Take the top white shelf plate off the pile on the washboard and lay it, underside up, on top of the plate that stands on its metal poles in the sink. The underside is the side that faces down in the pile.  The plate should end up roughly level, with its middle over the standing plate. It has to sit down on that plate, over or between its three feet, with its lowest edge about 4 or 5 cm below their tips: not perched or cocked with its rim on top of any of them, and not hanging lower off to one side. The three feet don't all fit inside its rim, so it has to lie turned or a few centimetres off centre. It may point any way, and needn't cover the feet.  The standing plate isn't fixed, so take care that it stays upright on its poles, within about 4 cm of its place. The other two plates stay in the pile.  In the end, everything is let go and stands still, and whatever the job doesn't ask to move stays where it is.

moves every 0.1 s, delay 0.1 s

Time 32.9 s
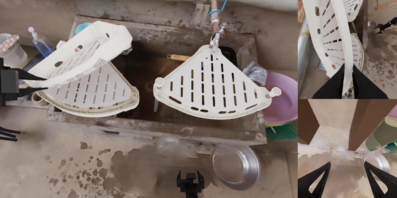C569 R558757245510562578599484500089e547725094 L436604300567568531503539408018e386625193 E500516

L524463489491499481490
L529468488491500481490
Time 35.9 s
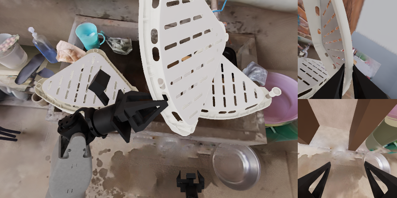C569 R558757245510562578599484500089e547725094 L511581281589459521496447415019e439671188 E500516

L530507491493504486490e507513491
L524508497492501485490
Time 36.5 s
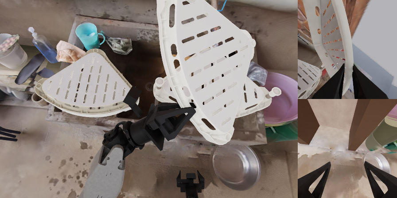C569 R558757245510562578599484500089e547725094 L527587279576441527478438425019e449680181 E500516

L524518498489502481490
L515511498493502487490e508508491
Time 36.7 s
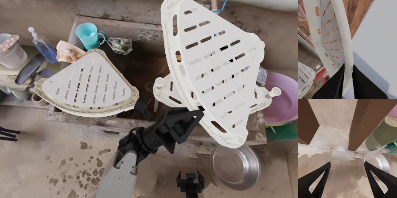C569 R558757245510562578599484500089e547725094 L532590278569434531470435430019e454683177 E500516

L511509497494502488490e499506495
L502506499495501488490
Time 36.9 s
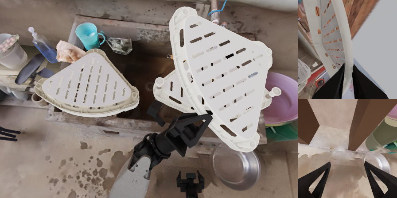C569 R558757245510562578599484500089e547725094 L538595277564431534463434435019e458685174 E500516

L495504505494499486490
L505510500494501489490e502506494
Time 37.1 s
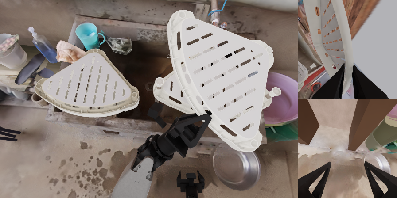C569 R558757245510562578599484500089e547725094 L536595278558427537459435436019e458686174 E500516

L509510496494503491490e495504498
L502505497496502492490
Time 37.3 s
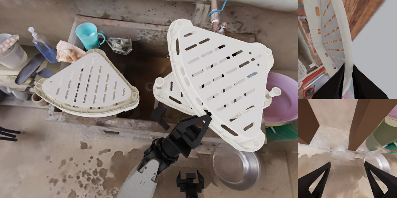C569 R558757245510562578599484500089e547725094 L540599277554426540454434441019e459687172 E500516

L490500504497499492490
L493501503498499494490e489500504
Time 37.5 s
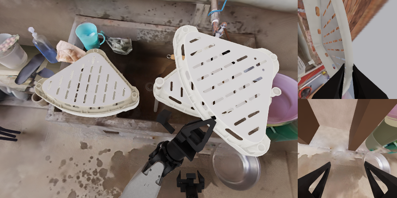C569 R558757245510562578599484500089e547725094 L540601277551425542451435443019e459688171 E500516

L500502499497501494490e485499506
L500502498498502495490
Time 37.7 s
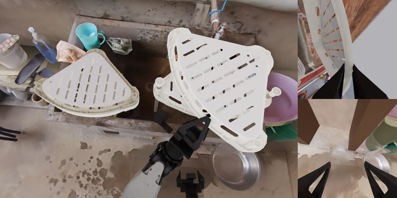C569 R558757245510562578599484500089e547725094 L540603277548424544448435445019e458689171 E500516

L489499504498499493490
L492498502498500494490e490498505
